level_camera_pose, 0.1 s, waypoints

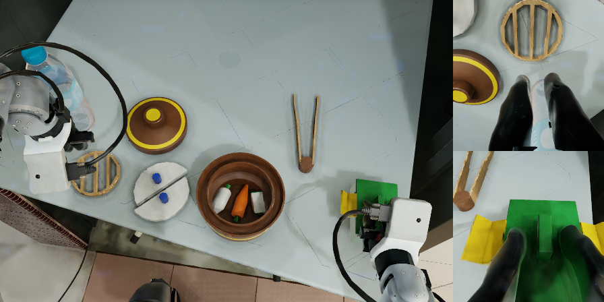R 244 618 197, 12 47 87, 99 0 -14, 26. L -239 568 283, -1 99 16, -99 0 -11, 11. Camera 681, 0 90 44, 100 0 0
R561654299512547587599500486026 L440642321499599516401500489011

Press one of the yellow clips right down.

R561654299512548587599500486026 L440642321499599516401500489010
